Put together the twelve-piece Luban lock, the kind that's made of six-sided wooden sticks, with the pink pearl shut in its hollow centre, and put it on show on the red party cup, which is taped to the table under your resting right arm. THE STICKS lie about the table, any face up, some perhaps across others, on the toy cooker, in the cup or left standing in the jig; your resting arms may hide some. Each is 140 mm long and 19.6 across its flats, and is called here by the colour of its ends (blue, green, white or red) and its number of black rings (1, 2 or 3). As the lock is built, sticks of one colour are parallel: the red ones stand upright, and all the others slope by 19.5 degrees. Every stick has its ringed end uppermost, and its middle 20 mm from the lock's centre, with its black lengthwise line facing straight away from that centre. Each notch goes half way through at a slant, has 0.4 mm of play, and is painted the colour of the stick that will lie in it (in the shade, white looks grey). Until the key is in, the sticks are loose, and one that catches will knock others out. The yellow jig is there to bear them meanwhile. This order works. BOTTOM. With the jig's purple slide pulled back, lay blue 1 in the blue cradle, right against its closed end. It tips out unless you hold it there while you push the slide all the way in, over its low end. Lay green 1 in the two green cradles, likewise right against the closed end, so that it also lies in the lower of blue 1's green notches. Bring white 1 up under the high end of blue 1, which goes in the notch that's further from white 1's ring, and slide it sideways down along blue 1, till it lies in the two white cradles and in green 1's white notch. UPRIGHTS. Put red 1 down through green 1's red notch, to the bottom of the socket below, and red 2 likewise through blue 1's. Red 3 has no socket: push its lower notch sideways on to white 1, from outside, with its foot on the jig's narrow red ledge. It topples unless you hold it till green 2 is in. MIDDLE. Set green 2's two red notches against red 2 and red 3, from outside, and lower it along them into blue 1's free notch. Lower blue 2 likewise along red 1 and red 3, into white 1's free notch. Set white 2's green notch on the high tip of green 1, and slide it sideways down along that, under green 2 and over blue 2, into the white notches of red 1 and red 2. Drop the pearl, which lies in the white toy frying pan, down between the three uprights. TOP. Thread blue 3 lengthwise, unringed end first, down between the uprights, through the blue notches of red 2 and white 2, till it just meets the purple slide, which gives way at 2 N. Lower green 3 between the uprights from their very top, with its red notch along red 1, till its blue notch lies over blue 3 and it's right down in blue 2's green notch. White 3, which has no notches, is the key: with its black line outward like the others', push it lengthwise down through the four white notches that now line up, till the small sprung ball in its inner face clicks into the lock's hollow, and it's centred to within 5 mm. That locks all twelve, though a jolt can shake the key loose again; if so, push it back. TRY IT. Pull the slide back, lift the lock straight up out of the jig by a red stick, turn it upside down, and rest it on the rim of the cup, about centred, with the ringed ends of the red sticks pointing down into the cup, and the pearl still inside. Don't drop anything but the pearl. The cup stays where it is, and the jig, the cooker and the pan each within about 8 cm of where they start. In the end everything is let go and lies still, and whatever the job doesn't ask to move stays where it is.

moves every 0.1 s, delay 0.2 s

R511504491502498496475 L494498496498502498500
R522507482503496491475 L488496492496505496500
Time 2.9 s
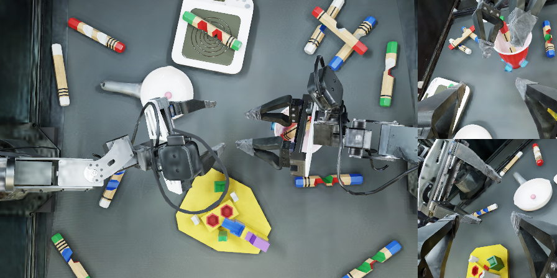C585 R502663263403523512524564573063 L495667265581548534520532407062

R530506475504495490486 L485492489495506493500
R523502482504496493500 L489491493497505494500
R523504482504495493500 L487492492497506495500
R527506481505494491500 L484491490495506495500
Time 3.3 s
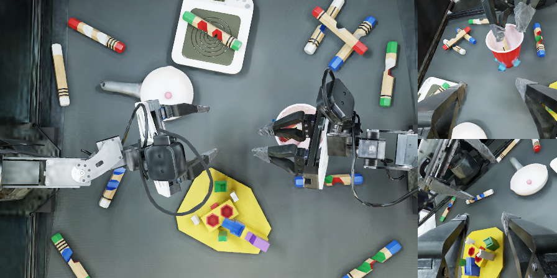C585 R509666257406532508527559576039 L492667262584546528517527405062

R530507477505493490500 L482490488494507494500
R531507476505492490500 L481490486493507495500
R532509476505491489500 L479490485494508496500
R530508478505491490500 L480492486494508497500
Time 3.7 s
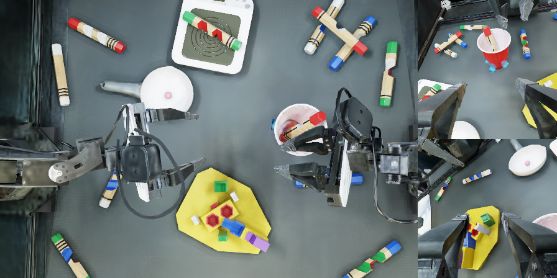C585 R519668250410543504528553580039 L486665258588543519511519402062

R530509478505490490500 L479491486493508498500
R531509476504489490500 L477492485493508499500
R527509480503491491500 L480493487494506499500
R527508479503490491500 L479493485494506501500
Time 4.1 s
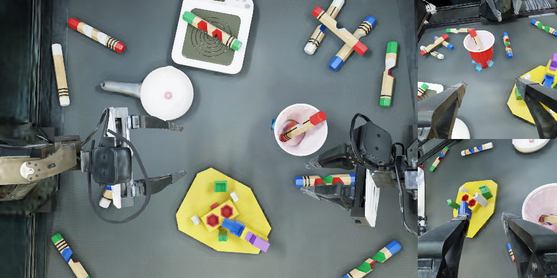C585 R530671242416554497524543587039 L479662253591541506502511401062

R529507477505488491500 L476493483494507502500
R522505482504490493500 L480495487498506503500
R520507481505489492500 L479495486501506504500
R522509480505488490500 L475494482501507504500
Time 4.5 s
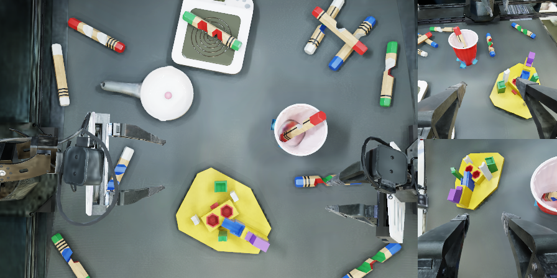C585 R541674234423563488517537591039 L471659247591541495495500400062

R525512475506485487500 L471493478501508505500
R523512475507484487500 L470491477502508506500
R521508476507484488500 L470491477503508506500
R521507477506484489500 L471489478504507505500
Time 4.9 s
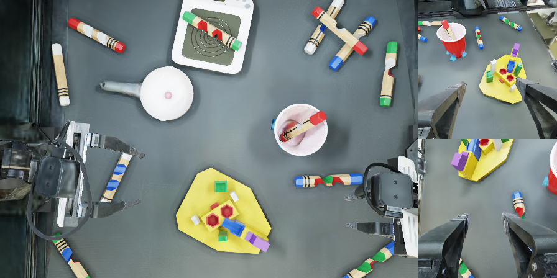C585 R550679226435574482506529595039 L462657241588546489488498401062

R521507479506484489500 L478487481504506503500
R521507480507484489500 L483487485505505501500
R521507481507485489500 L492490491503503500500
R521508482507484489500 L499492496502502499500
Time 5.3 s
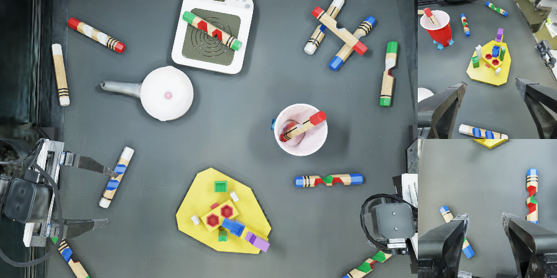C585 R559684219451584477491521597039 L452656234583553484482499402062

R520508483508484489500 L503493498
R520509484508485489500 L503492498
R521511485508485489500 L503493498
R519511485508485490500 L503493498
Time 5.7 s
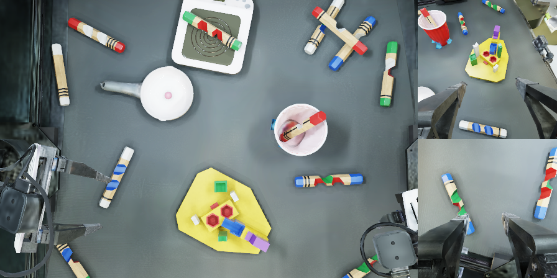C585 R568688213468592478475514596039 L450655232583554484480501402062

R517511485509485490500 L502496498
R516511485510485490500 L502497499
R515513485510486489500 L501499499
R513512485510487490500
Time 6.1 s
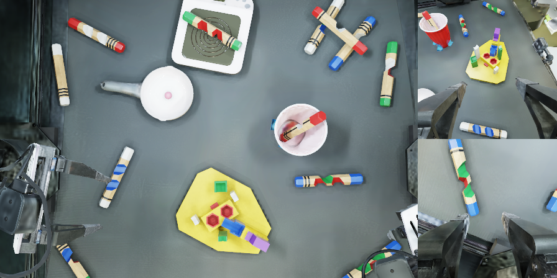C585 R576694209485598485459508591039 L450654232583553484480501402062

R508508489507491494500
R505508492504494496500
R501509494502496498500
R500509494501497498500
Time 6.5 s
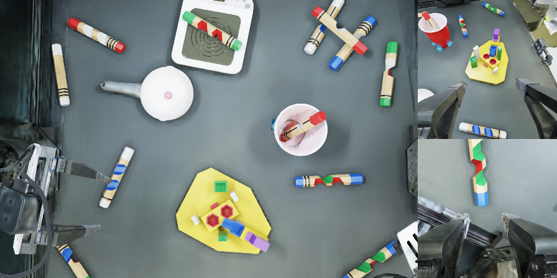C585 R582699206497600495447503585039 L451654232583553483480501402062

R500508495501497499500
R501507496
R501507497501498499500
R502508498502498498500
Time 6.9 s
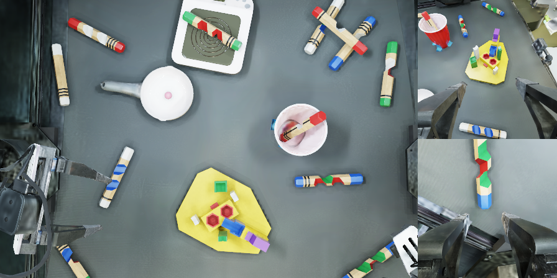C585 R582702204499600497444502583039 L451653232583553483480501402062

R502507499502498498500
R500502499
R499499499500500500500
R499499499
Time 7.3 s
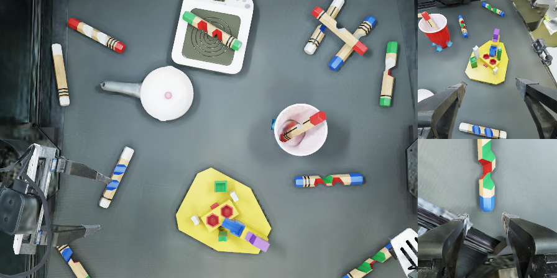C585 R583704204501600499443502582039 L451653232583553483480501402062

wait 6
R499499499
R499499499
R499499499
R499499498
hold
hold
hold
hold
R500509500
R501515500
R503516502
R505517504
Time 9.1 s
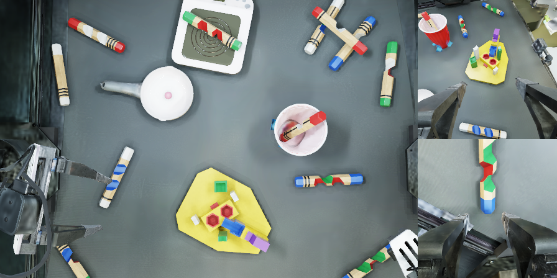C585 R582705203500600498443502582039 L451653232583553483480501402062

R504516504
R504515505
R504510505
R504509505
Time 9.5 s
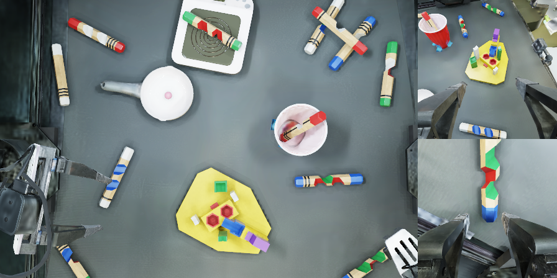C585 R582710202500600497443502582039 L451653232583553483480501402062

R504510505
R504512505
R504513505
R504510506
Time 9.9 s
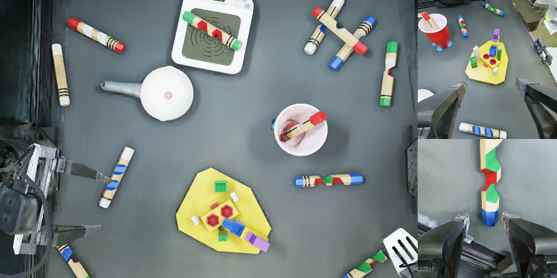C585 R582712202500600497443502582039 L451653232583553483480501402062

R504506505
R504505506
R504504506
R504504506
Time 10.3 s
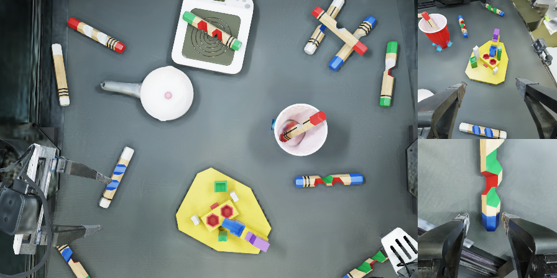C585 R582714202500600497443502582039 L451653232583553483480501402062

R504504505
R503503504
R501501502
hold
hold
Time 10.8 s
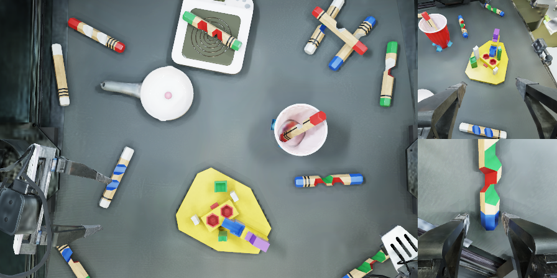C585 R583715203501600498443502582039 L451653232583553483480501402062

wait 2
R500500500500501500461
R501500501500501500461
R500500500500501500476
R500500500500500500479
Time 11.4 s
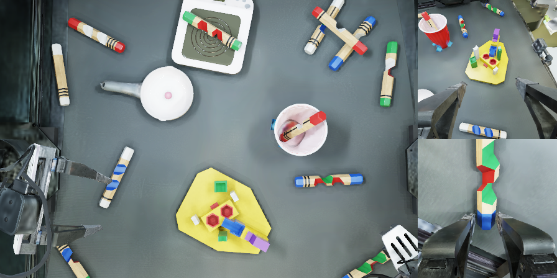C585 R583715204501600498443502582023 L451653232583553483480501402062

R500500500500500500479
R500500500500500500479
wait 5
R497497498499501501490 L502503501
R493494496498501502490 L503505503501499502500
R493482498498502502490 L511506506497498505475
R493471499498502502490 L519504509493496507475
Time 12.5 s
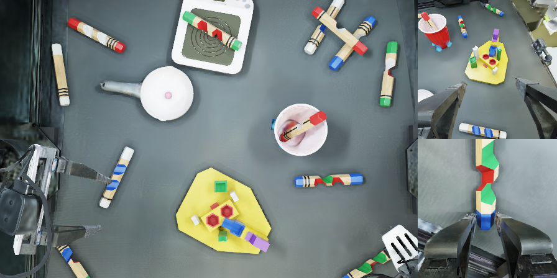C585 R583715204501600498443502582022 L451654232583553483480501402062

R484465504500505504490 L526501512489494508486
R476464509501509505490 L529499510487494508500
R477471509501508505490 L523497506489496506500
R474475512503510506490 L522497506489496505500
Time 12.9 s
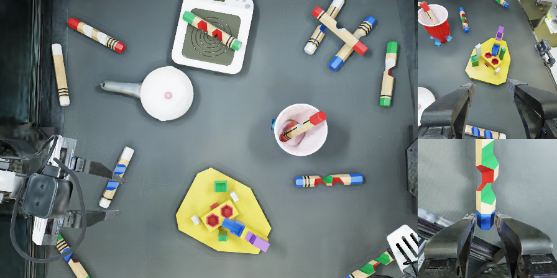C585 R581707205499600499446500584022 L458656235579559483484492402038

R469476516504511507490 L523496506489496505500
R468477517504512507490 L523496507490496505500
R466477518504512507490 L524495507490496505500
R465476518504513507490 L525495507489496506500
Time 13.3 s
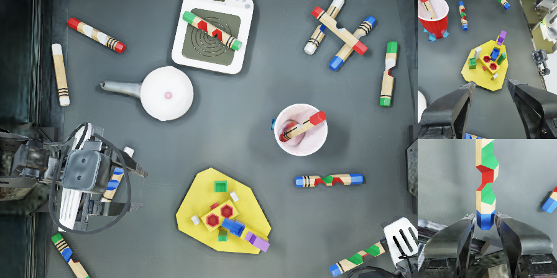C585 R573700211494600505456493589022 L466656238575563479490479403038

R466477517504512507490 L523495507490496505500
R466476518504512507490 L523494507490496505500
R465476519505512508490 L524493507489496505500
R466477518505512508490 L524493507489496505500
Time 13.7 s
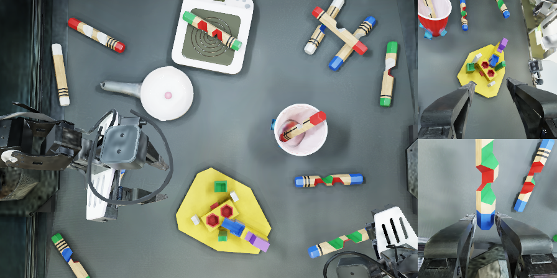C585 R563693217488599512469485594022 L475656241571566474497466406038

R466476519505512508490 L524492508489496505500
R465475520505513508490 L525492507489496505500
R466476520504513507490 L523492506490496504500
R466476520504512508490 L525494505491497504500
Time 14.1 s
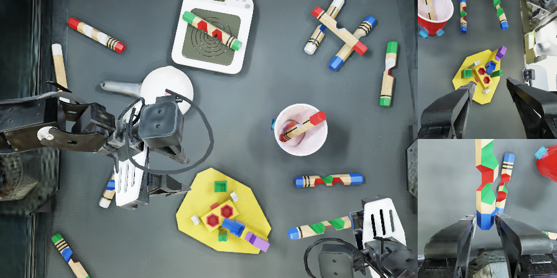C585 R553687223483596521484477596022 L484655243567567469504455411038

R466475520504512508490 L527495503491497504500
R467475519504512508490 L526496502491497503500
R477482513503508506490 L515494502494498501500
R479484512503507505490 L509496498497499499500
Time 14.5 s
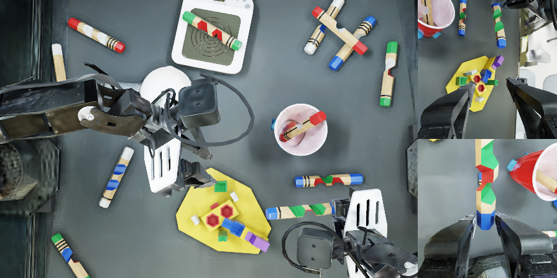C585 R543680230479594528499471596022 L493656245564568464511446417038

R480484510502507505490 L508498496
R479484511502507505490 L507499494
R482485511502506505490 L506497493498500499500
R484486509502505505490 L505496492
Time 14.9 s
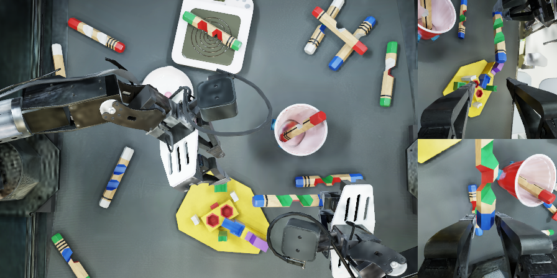C585 R537677233478592533507468594022 L498658246563568463514443419038

R486487508501505505490 L504496493
R487488507501504504490 L504495493
R487488507501504504490 L503494493
R489489506501504504490 L502493494
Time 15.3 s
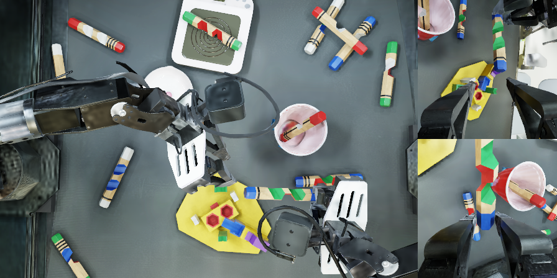C585 R534674235478590536513466593022 L500660245563568462514443419038

R491490505500503504490 L500490494
R493492504500502503490 L499487495500500497500
R494493503 L498487495500501497500
R494492503500502503490 L498487495500501497500
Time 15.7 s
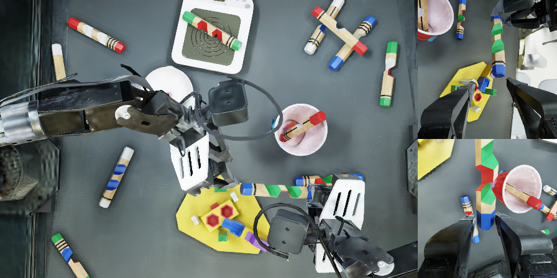C585 R532673236477590537515465593022 L500661244562568462515442420038

R494492503 L498487496500500497500
R495494502 L498487496500500497500
R497496502 L498487496500501497500
L498487496500501497500
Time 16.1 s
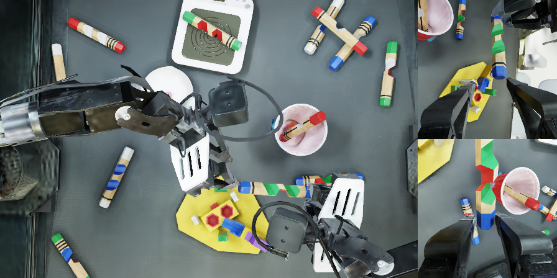C585 R531672237476590538517466592022 L500661244563568462515443419038

L498489497
L499492497
L499495499
L500498500
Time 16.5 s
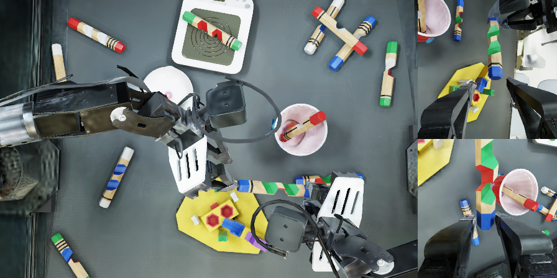C585 R531672237476589538518466592022 L500658243564567462513442419038

hold
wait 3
L506504497499501500500
L510508494499502500500
L510510493499503501500
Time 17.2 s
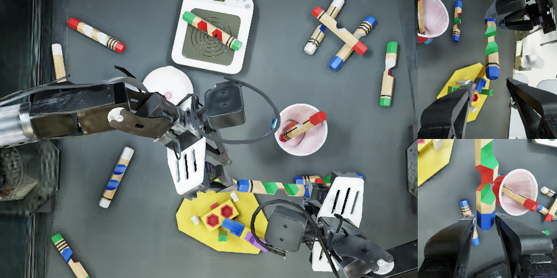C585 R531671237476589538518466592021 L500657243564567462513442420038

L509511494
L508511496
L507512496
L506509497
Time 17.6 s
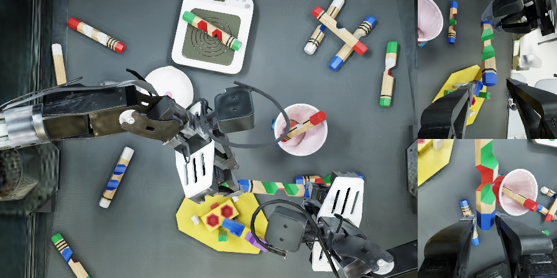C585 R531671237476589538518466592021 L503659241563566460511441420038

L505509498
L506510497
L506511496
L505511496
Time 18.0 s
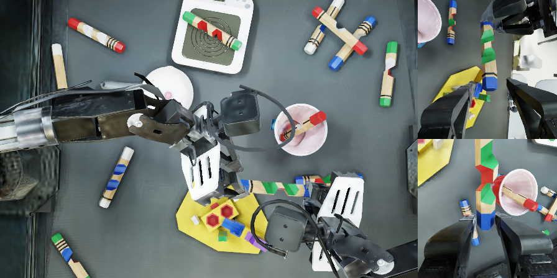C585 R531671237476589538518466592021 L505660240563566460511441420038

L504508498
L503506500
L502505501
L501505500
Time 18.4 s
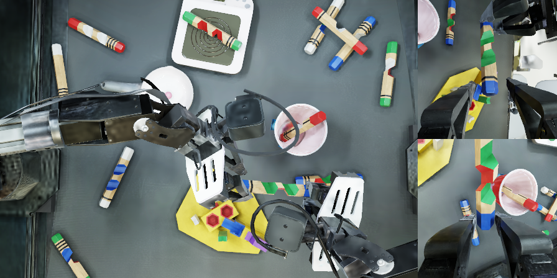C585 R531671237476589538518466592021 L506662239563566459511441420038

L501505500
L501505500
L501505500
L500502500
hold
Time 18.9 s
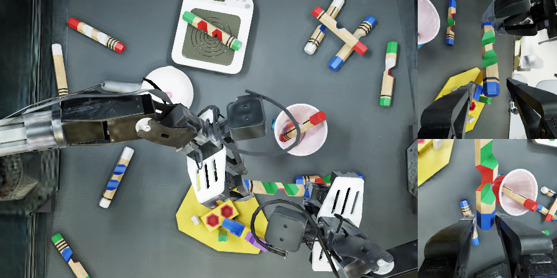C585 R531671237476589538518466592021 L506663239563566459511441420038

hold
L500501500500501500462
L500500500500501500462
L500500500499500500477
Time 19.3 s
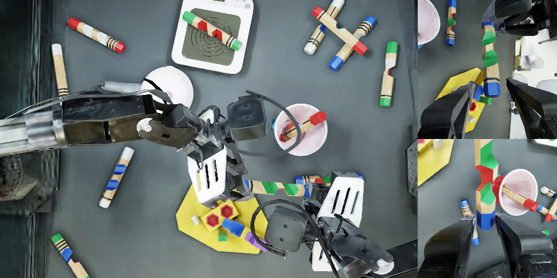C585 R531671237476589538518466592021 L507663239563566459511441420031

L499501501499500501479
L500500501500500500479
L500500501500500500479
hold
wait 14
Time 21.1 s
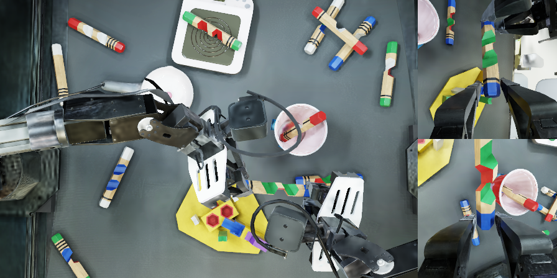C585 R531671237476589538518466592021 L506663239562566459510441420021

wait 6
R500500500500500500515
R501500499500499500515
R500500499500499500512
hold
hold
hold
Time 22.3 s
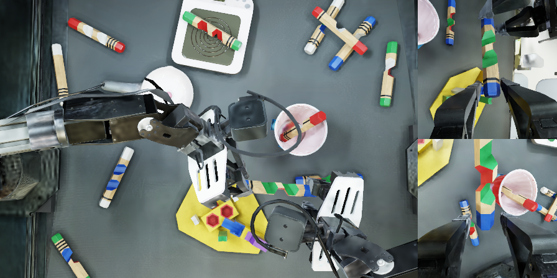C585 R531671237476589538518465592035 L507663239563566459510441420021

hold
R501498497499499500500
R501495495499499502500 L500501500
R505484491499499502500
R509474486499498501500
R511470485497496505500 L498501501
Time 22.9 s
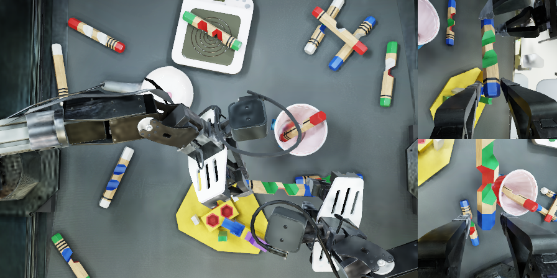C585 R531671237475589538517466592035 L507663239563566459510441420021

R512470487495493509500 L497500502
R512478492493491513500 L490502502500502501490
R512488498492490515500 L483504503501503501490
R509494501493491514500 L471510502502506501490
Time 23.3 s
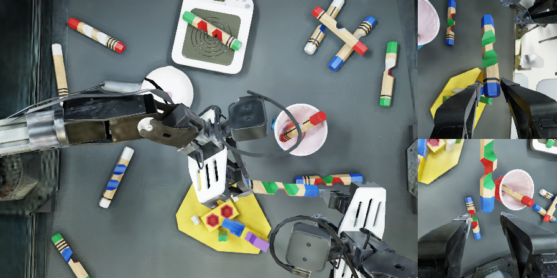C585 R534661233467588533514470594035 L506663239562566459509441420021

R508497502494492513500 L464514498503509500490
R507499502494493511500 L460515494503511500490
R507499503495493511500 L459517493503512501490
R507500502495493510500 L459518493503512502490
